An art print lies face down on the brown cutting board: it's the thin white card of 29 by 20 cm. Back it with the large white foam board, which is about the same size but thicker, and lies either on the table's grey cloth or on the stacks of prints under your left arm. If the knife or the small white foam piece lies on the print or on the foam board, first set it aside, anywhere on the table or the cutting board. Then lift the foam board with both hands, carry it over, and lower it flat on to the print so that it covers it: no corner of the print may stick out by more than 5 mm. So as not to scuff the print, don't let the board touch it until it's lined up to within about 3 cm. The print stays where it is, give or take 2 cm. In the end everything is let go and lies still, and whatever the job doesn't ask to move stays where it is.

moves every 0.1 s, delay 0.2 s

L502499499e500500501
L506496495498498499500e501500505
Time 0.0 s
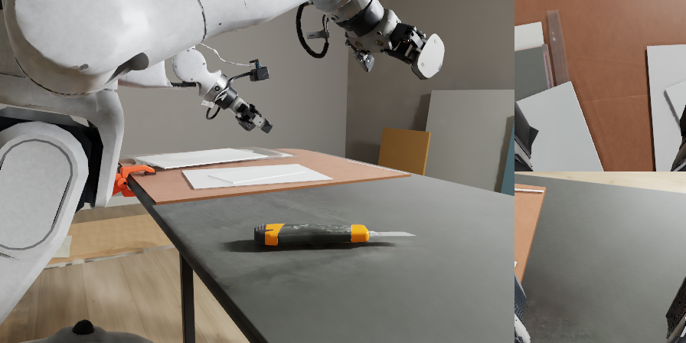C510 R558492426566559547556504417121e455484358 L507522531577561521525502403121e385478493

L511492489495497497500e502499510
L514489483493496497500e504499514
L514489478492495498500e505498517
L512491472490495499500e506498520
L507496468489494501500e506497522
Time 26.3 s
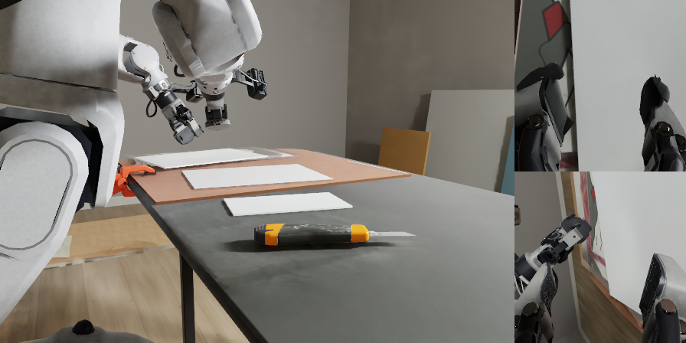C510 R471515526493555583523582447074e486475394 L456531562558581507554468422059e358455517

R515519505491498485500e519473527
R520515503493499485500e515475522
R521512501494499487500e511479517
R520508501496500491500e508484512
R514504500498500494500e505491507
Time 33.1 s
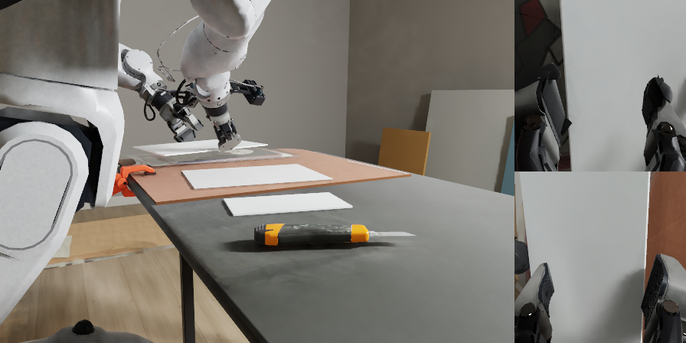C510 R477528531509568573545562436078e493461412 L457529560569572491548445432063e359456517

R484488509504497503500 L508495492499502497500
R486488508504498502500 L509495490499502497500
R487487506504498502500 L510495488499502497500
R490488501504499502500 L514495483499503497500
R492488497504500503500 L517495479499504498500
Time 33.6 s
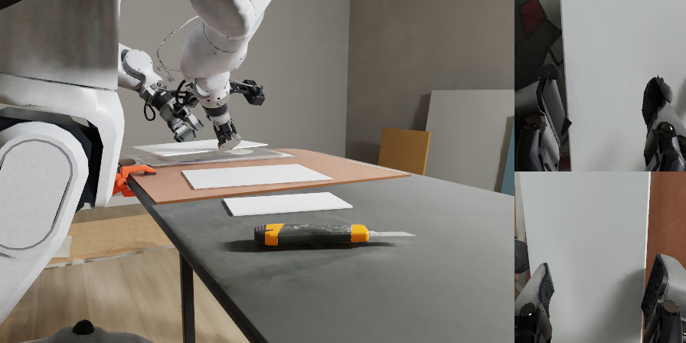C510 R478528531509568573545562437078e493462411 L457529559569571491548445432063e359457516

R495488491504501503500 L520495474498505498500
R498488487504501502500 L523495470498506497500
R501489482503502502500 L526495465499507497500
R503489479503503502500 L528494462499507497500
R506489475504503502500 L531494458498508497500
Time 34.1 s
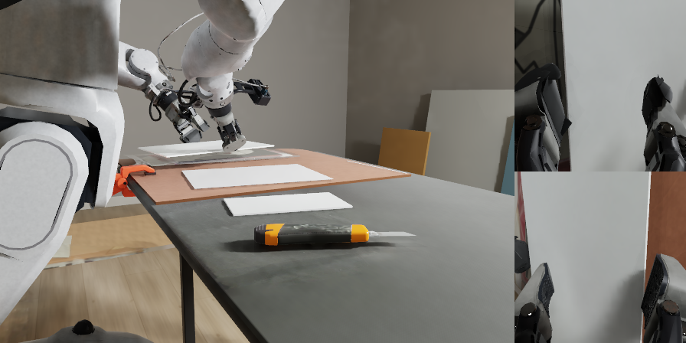C510 R483528522513568572542562434078e497464402 L464529551569572487545445429063e361458516

R508489472504504502500 L533494455498508497500
R509490471504505502500 L533494454498508497500
R509490472504504502500 L532494453498509497500
R509490472504504502500 L532493453498509498500
R511489472504505502500 L533493453498508498500
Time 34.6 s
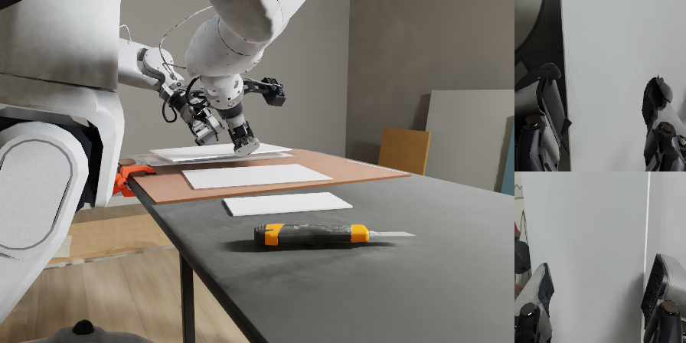C510 R492528504520568571535563430078e502465385 L477529535567572480537445425063e367463516

R511489472504505502500 L533493452498508497500
R511490472504504501500e507493470 L532493452497509497500
R509491476504504501500e506492474 L529494455497508497500
R508491480504503501500 L527496458498507498500
R506491483504503501500 L522498463498506498500
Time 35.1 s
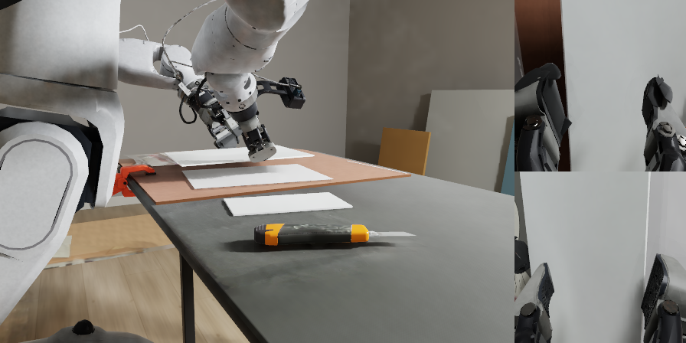C510 R503529485528568568527562427078e505464368 L491529518565571473528445422063e375468516

R506492485504503501500 L520497466498506498500
R503492491504502501500 L516497472498505499500
R502491495504501501500 L514496477498504499500
R499490500504500501500 L510497482498503498500
R498490503504500501500 L507497485498503498500
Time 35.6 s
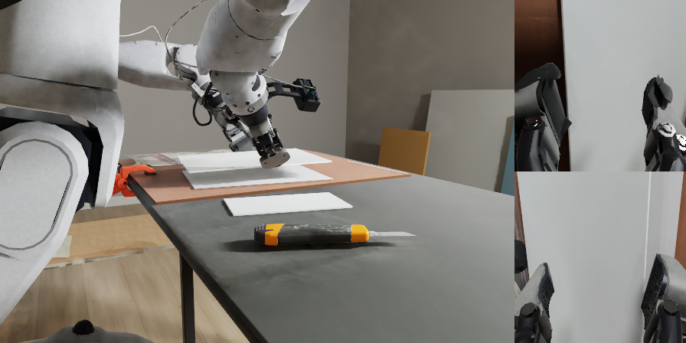C510 R508529474532568566523562425078e506462359 L499530507563572469523445420063e383471515

R496490507504499501500 L504497488
R495490509504499501500 L503496490
R495491509504499500500 L502496490
R495490509504499500500 L502496490
R495490509504499500500 L502496490
R495491509504499501500 L502496490
R495491509503499501500 L502496490
R495491509503499500500 L502496490
R495491510504499500500 L502496490
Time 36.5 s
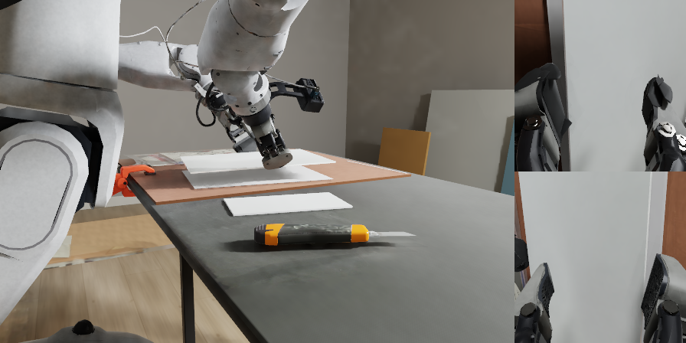C510 R509529472532568566522563425078e506461357 L500530506563571468522444420063e384472514

R495490510504499500500 L502496491
R495490510504499501500 L502496491
R495491510504499501500 L502496490
R495494510503498501500 L503500490498501499500
R495498511503498502500 L503504489498501500500
R496501511503498502500 L503507489497501500500
R497502510503498501500 L503508490
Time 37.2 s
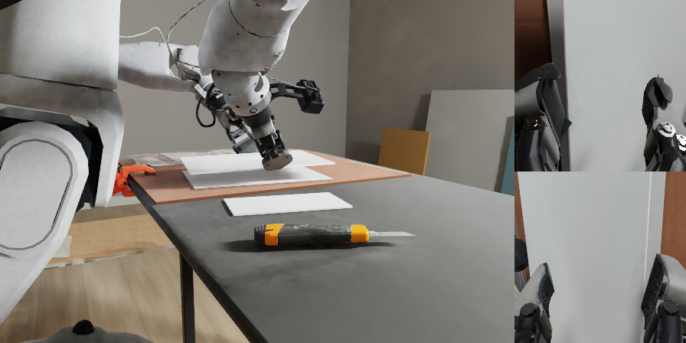C510 R509531472531569566521562425078e506461357 L500531506562572468523445420063e385472514

R496501510503498501500 L503508490498501499500
R496500510503499501500 L503506490
R496498510504499500500 L503503491
R495496510504499500500 L503501491
R494494510503499501500 L503498491
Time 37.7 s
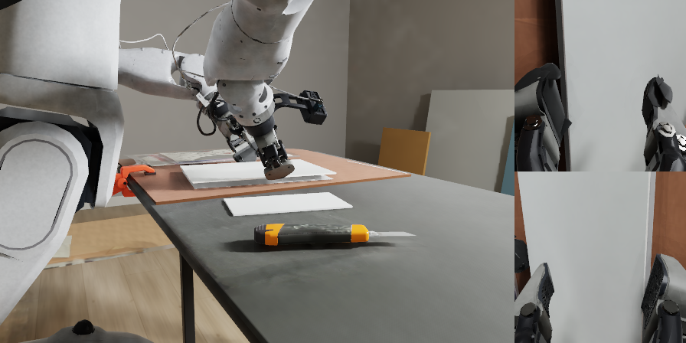C510 R510535472530569565521562425078e506461358 L500536506562572468524444421063e386473513

R494492510503499501500 L503497491
R494492510504498500500 L503496491
R495491510504498500500 L503496491
R495491510504499501500 L503496491
R495491510504499501500 L503496491
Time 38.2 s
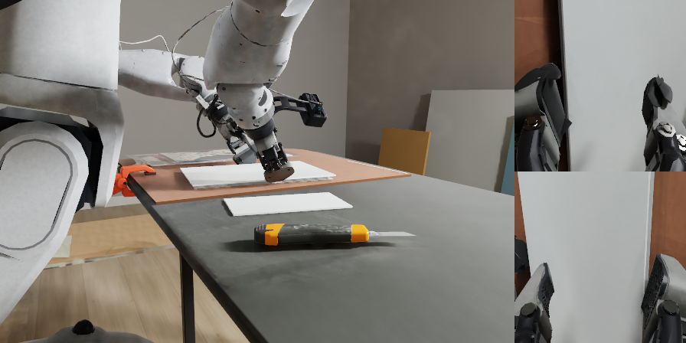C510 R510536472530569566522562425078e505462358 L500537506562572468524444421063e386473513

R495491510504499500500 L503496491
R495491510503499500500 L503496491
R495492510503499501500 L504497490
R495493510504499501500 L504498490
R496493510504499500500 L504498491
R495493510504499500500 L503498490
R498496503502500500500 L502499499499500499500
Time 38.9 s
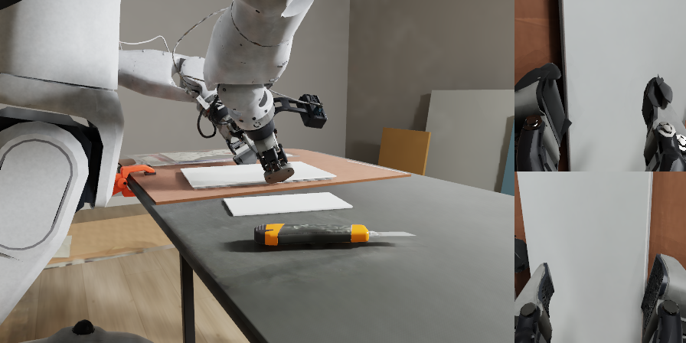C510 R510537472530569565521562425078e505462358 L500538506562572468524444421063e386473513

R502499496501500500500 L501499508500499500500
R503494493 L500494510
R503489491 L499489513
R503478493 L500478512500500498514
R503471495 L500472510500500499514
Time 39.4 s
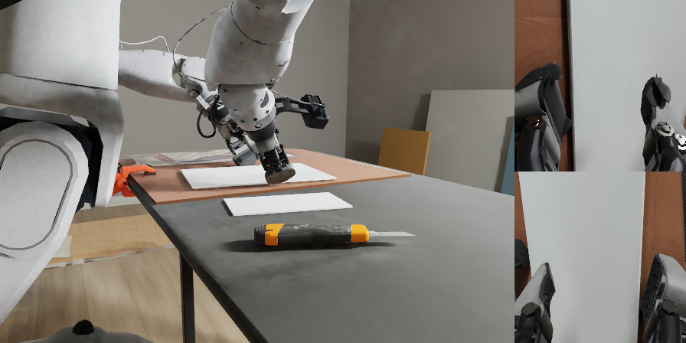C510 R510535469530569566521562425076e506460355 L499536508561572468525444421060e386473514

R503462498502500499520 L501464508501500499529
R503458498502500499520 L501459507501500498522
R503471500502500499512 L502473505501500498513
R503487502 L502490503
R501497501 L501498501
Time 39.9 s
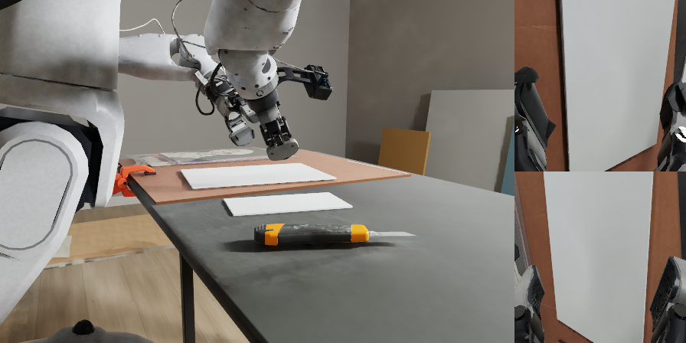C510 R511521467529569566521563425095e507456350 L499522511562572468524444421093e384470518

R500497502 L501498501
R500497502 L501498501
R500498501 L501498501
L501498501
hold
hold
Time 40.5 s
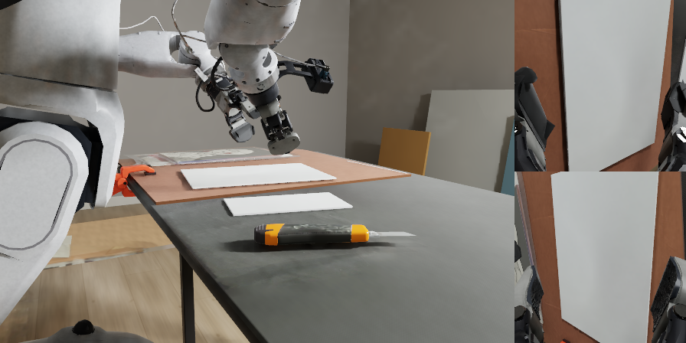C510 R511520467530569566521563425095e508455350 L499521511562572468524444421093e384470518

hold
hold
hold
hold
hold
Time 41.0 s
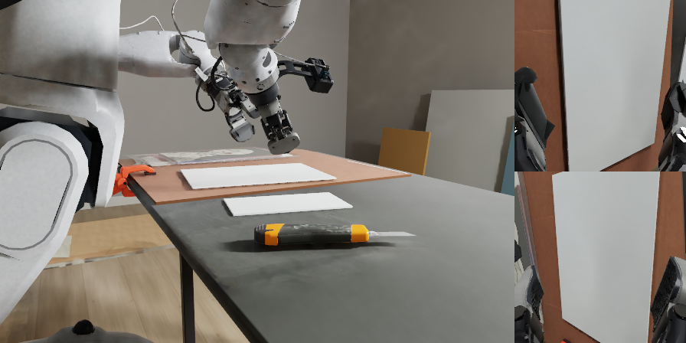C510 R511520467530569566521563425095e508455350 L499521512562572468524444421093e384470518

hold
hold
hold
hold
hold
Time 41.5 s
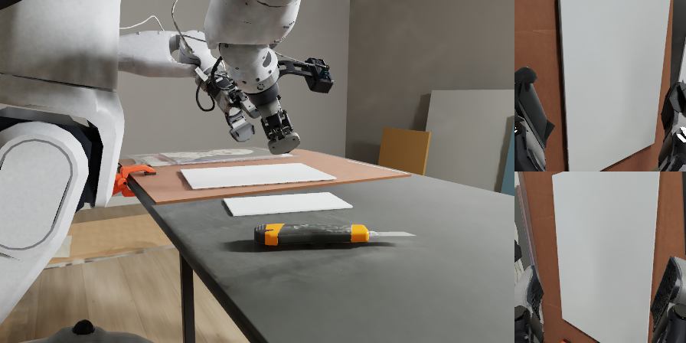C510 R511520467530569566521563425095e508455350 L499521512562572468524444421093e384470518

hold
hold
hold
hold
hold
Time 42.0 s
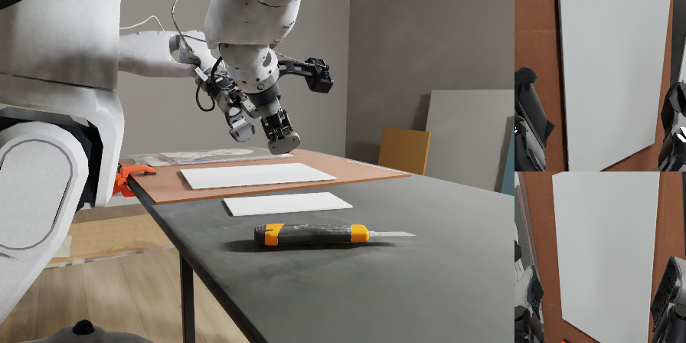C510 R511520467530569566521563425095e508455350 L499521512562572468524444421093e384470518

done
